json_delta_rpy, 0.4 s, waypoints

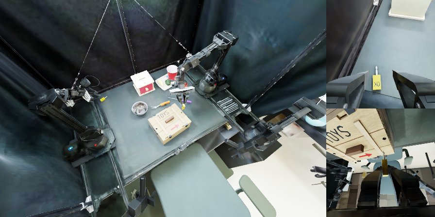R -127 -107 180, -55 20 -81, -30 -95 -3, 11. L 327 356 93, 19 -70 -68, -97 -24 -3, 40. Camera -434 216 837, 45 -26 -85, -50 -87 0

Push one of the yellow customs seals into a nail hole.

{"right": {"position": {"x": 2.1, "y": -5.5, "z": -14.6}, "rotation": {"roll": -1.8, "pitch": 1.4, "yaw": -2.0}, "grip": 0.00}, "left": {"position": {"x": 12.4, "y": 6.7, "z": -24.4}, "rotation": {"roll": -2.9, "pitch": 0.4, "yaw": 1.6}, "grip": 0.64}}
